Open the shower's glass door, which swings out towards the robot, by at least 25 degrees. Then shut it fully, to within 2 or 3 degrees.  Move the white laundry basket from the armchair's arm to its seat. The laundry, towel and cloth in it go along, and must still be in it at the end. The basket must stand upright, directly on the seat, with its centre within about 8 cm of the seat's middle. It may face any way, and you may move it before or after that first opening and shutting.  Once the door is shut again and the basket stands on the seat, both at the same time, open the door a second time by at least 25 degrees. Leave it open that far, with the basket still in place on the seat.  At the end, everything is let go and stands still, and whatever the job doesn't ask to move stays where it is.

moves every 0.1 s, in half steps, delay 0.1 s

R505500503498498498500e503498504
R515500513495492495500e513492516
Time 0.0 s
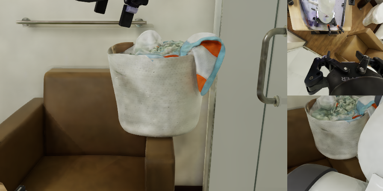C518 R482514397470595505444479580092e404449328

R533500532488482488500e531484535
R554502557480470481500e553474561
R574502588473456475500e578468587
R587506622468442473500e601466613
R590512660468430473500e621470633
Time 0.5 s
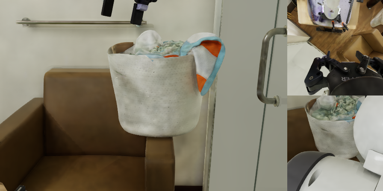C518 R488515404480598495433491573092e408447334

R585522699471418475500e639482648
R572534737475408478500e651498660
R550546769482402483500e656516665
R533534701488430492500e622520625
R511540718495428497500e620536628
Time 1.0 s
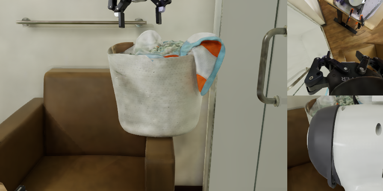C518 R497521441506597477406513530092e428444356

R493540738504422499500e618552628
R465542775513412504500e626570635
R469530710511436506500e601560603
R459528712519438513500e603574602
R458520714525438515500e600586599
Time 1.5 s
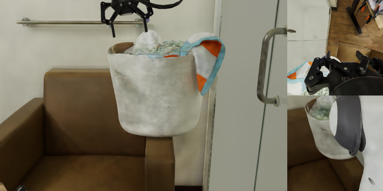C518 R490530482517597485402514485092e445452377

R448510728534436518500e601600603
R443502725537442523500e599612601
R453496702537452525500e589614593
R474490672537462525500e578610579
R492488640533472524500e563600565
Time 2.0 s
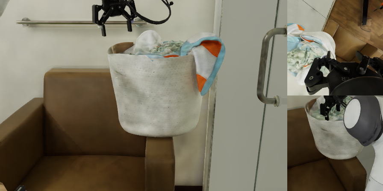C518 R477532519509599510412512453092e459466392

R502488607528480521500e548584550
R508488574519486515500e533562536
R507490548512490508500e519542525
R504490530507494505500
R501490518504494501500
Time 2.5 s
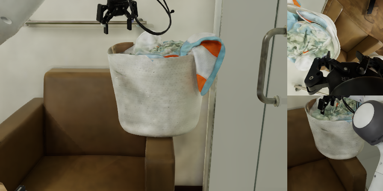C518 R477532534497597523416510447092e467477399

R500490512
R502490510
R503492507
R503494507
R501498504
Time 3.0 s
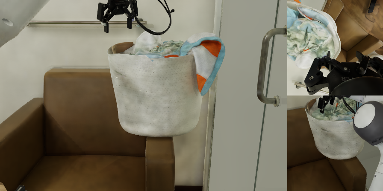C518 R477531535496597525417511445092e468478399

hold
hold
hold
hold
hold
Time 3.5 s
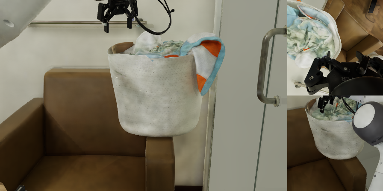C518 R477531536496597525417511445092e467479400

hold
hold
R500510500504500501461
R500522502507500505461
R498552509518498511465
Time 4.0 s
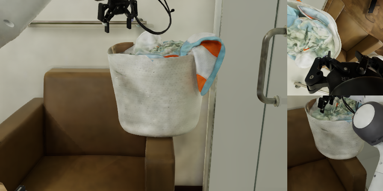C518 R477531536496597525417511445083e468479400

R496582513528496519476
R493614518531494523486
R487632519531494525500
R478626525524496518500
R470612532517498513500
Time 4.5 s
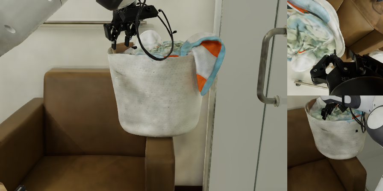C518 R478547540487592538418511444053e476484396

R471580528509498506500
R478552525507500503500
R489526518506502499470
R500508512506502497470
R506498509504504497460
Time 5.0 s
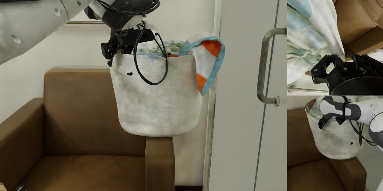C518 R473561544481589541419509443044e480491398

R509498506504504497461
R507500505504504499472
R500504502502502500483
R498506500502502500486
R498506498500502500486
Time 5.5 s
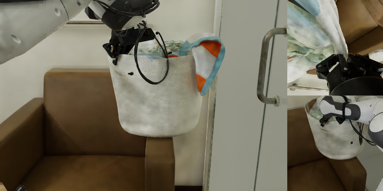C518 R474560545482588543418511443014e479491399

R499506496500502500486
R503506493
R502506491
R502506489
R502506489
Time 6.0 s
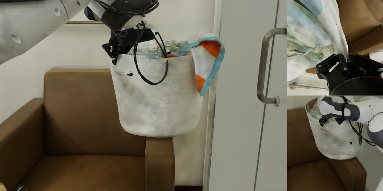C518 R473560546482588544418512443013e479491399

R504506489
R504504491
R504504491
R504504491
R504504491
R492504491
R482502493
R456500494496502499490
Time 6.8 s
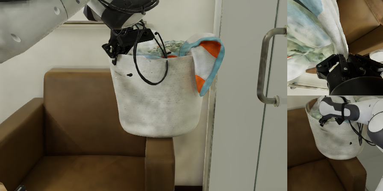C518 R473560546482588544418512444013e479491399

R432498497495502497490
R406496498497502494490
R388492501497502493490
R367498505500502488490
R351504510501502484490
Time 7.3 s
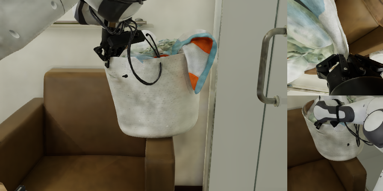C518 R464563545486590542419513444013e475488400

R336520515501500475490
R326530517503500471490
R326540519504498469490
R333544520504498469490
R347552521504496469490
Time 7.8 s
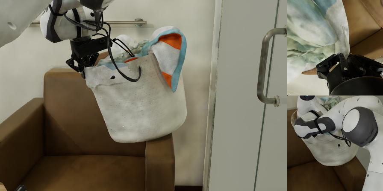C518 R440575545502592539421525444012e462485407

R360556525506496470490
R375564528506498470490
R384572533506498470490
R395580538506500470490
R403584545506500470490
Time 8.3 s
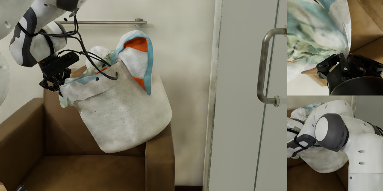C518 R419593542520591538429540442011e445488417

R418588548508500470490
R428590550508500470490
R442592550508500470490
R453592552510502469490
R457586551509502474490
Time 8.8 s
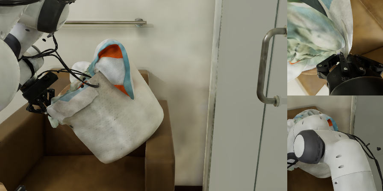C518 R407614542537586536439552440011e430502424

R457580551510502476490
R454568548508502480490
R456558545509504482490
R440522540508508490490
R430490536509510496490
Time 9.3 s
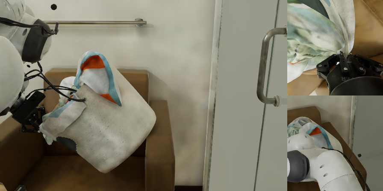C518 R399632542546581536446557438011e419518427

R423454531511514506490
R419430526513516514490
R426418518515518524490
R435416511514518532490
R431422501513512538490
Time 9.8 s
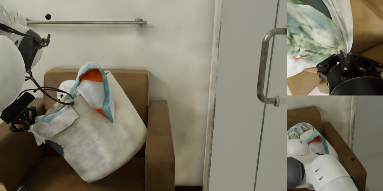C518 R390630543544582536438557446011e414522427

R430424495512508542490
R427426492511504545490
R422428488509500547490
R417428490509498549490
R412428488510498551490
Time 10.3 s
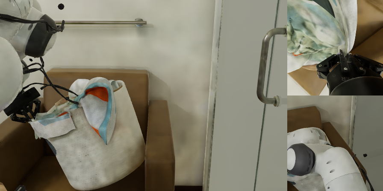C518 R390622544529588538421544457009e424513427

R411422495513502557491
R409418503516502564492
R407414516514504562492
R411412525511506557492
R415414545505506546492
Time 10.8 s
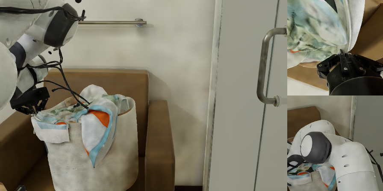C518 R394616545509590542408524467008e437506425

R500500500500500500491
R500500500500500500491
R502502502503496493492
R502502502501496494492
R501502504501496494492
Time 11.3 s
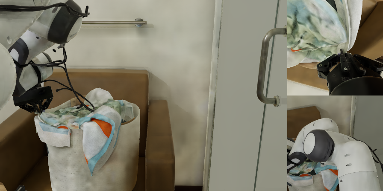C518 R396614544506591540406519473008e439504424

R494482503501494494492
R488462502501494494492
R475446507501494496492
R461430511502494498492
R428428538505492513492
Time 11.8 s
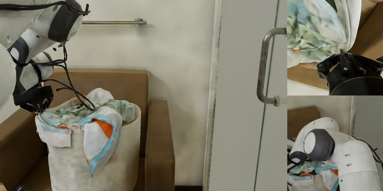C518 R397614544507592540405519473008e439504424

R395426567508490529492
R384428587510492533492
R380434605512494532493
R400452615513496524493
R421464621514500518493
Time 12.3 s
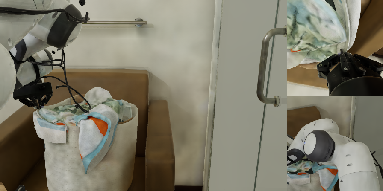C518 R394611549501592539403511477007e438507425

R432480603513498514493
R441496583514494511492
R452518558513490506492
R465536541514488499491
R478542533514488497491
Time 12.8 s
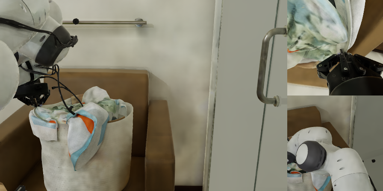C518 R389613558501591540402509482009e431517428

R489548529513488493491
R495542527511490496490
R497542525511490496490
R498542523509490496534
R498542523509492496534
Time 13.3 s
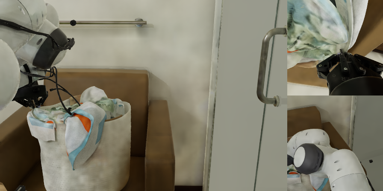C518 R387614558501591542403510480010e429519428

R498534519509492496534
R488514511506492499523
R489480494504496499513
R496452480
R509414462
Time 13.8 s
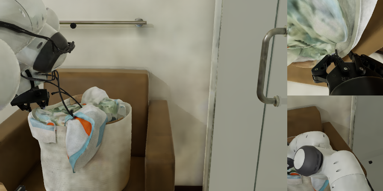C518 R387616559501589546404513477044e430519428

R518384444
R537368430
R550362421
R552382421
R546402424
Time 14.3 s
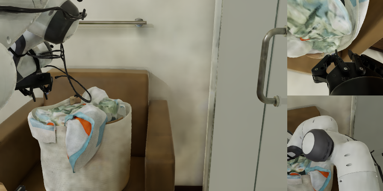C518 R395597555502588547403514478044e438502424

R526432436
R506452448495498505500
R486472460495498505500
R474482472497498507500
R470486481497498507500
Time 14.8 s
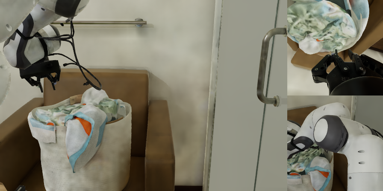C518 R404587548504588547404515478044e446489417

R469486486499498506500
R471484489499498506500
R472482491
R478484492
R487488494
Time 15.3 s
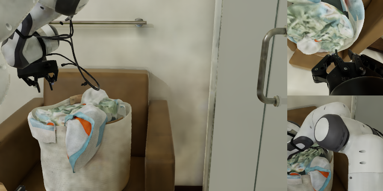C518 R402587546501589546404514477044e446488417

R495494497
hold
hold
R502504502
hold
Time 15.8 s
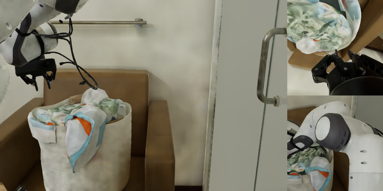C518 R401585545500589546403512477044e447487416

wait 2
R510496498500504498500
R519492492500506498500
R545476479502516498500
R571460466504524497500
R606436447506534497505
R633418432509542494505
R655404417511548492506
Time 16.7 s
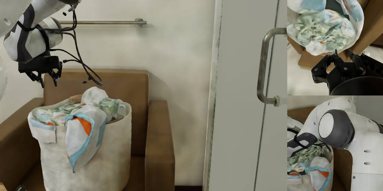C518 R410581542505588547401512489047e449481411

R663398407511552492500
R666398401513554493505
R666398399511554494500
R664402397511554496505
R662404398511554496500
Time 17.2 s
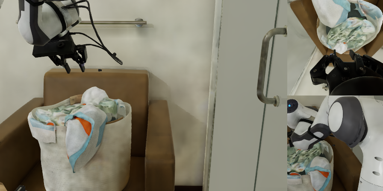C518 R441563529524585547404514523055e450463394

R662406400513554495505
R660408402513552495500
R660410402513552495505
R659412404513552495500
R659414406513552495500
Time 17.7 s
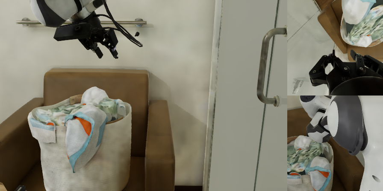C518 R473547512541582540418514555062e443451378

R660418408513550495500
R660422408511550496500
R661424408509552496500
R662428410509552496500
R661430414509550496500
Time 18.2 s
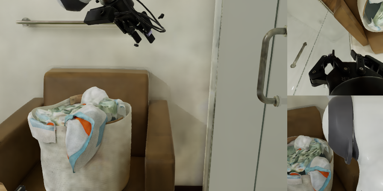C518 R505533495555578530441511580063e438447368

R664430420509550496500
R666432423510550498500
R669436427510548498500
R672438430512548498500
R669446437512546500500
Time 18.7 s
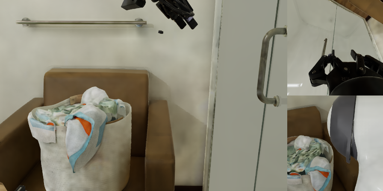C518 R537520476564575514470507595063e439446365

R668454443510546500500
R651464457508538500500
R635472470508532500500
R601482487506524499500
R577488497504518499500
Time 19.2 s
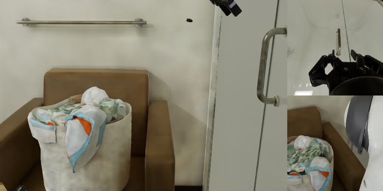C518 R563511461567574501496502600063e447448366

R550492507502510498500
R533494512
R525496514
R521498512
R521498512
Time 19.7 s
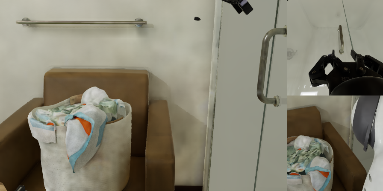C518 R568510460566575499502500600063e452450367

R517500513
R511502512
R504502509
R501500504
hold
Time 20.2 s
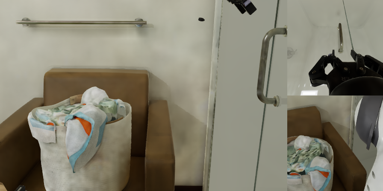C518 R571510462567574498502501600063e454451369

R498496498
R497498496
R497500496
R497500496
R497500496
R497500496
R497500496
R497500496
R502508498
R508516498
R523540502
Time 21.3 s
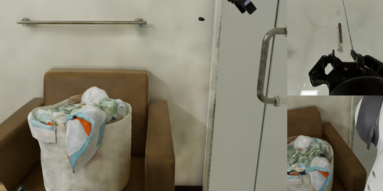C518 R571510462567574498502501600063e455452369

R540564507
R563594512
R581612517502502502500
R590610521
R590598525506498501500
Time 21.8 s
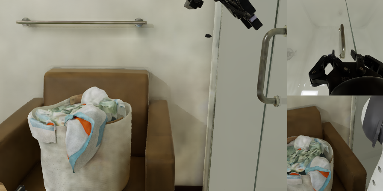C518 R577522461567574495504504600063e461455371

R574570524506498499500
R557546524506498499500
R537520523506498499479
R523506522506498497479
R516498521506496497460
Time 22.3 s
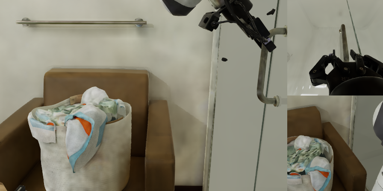C518 R587535462566575495504503600054e470462374

R514500518506496497460
R513502516506496497462
R514504508504498499472
R504504499502500500481
R496504499502498500481
